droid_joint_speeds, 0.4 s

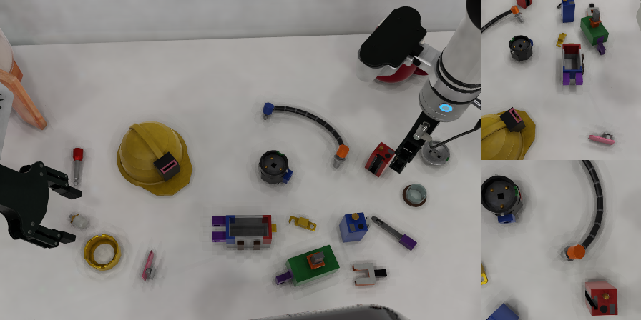R joints 60 80 -141 -53 86 72 -17, 402 -260 95, 1 0 -100, 69 -73 1, 46. L joints -40 -74 113 63 -100 -83 86, 341 207 162, -6 -49 -87, -99 12 0, 51. Camera 98 21 775, 43 -5 -90, -12 -99 0

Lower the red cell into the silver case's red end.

[0.07, 0.11, 0.00, 0.19, 0.00, -0.01, -0.07, 0.27, 0.00, 0.00, 0.00, 0.00, 0.00, 0.00, 0.00, 0.16]
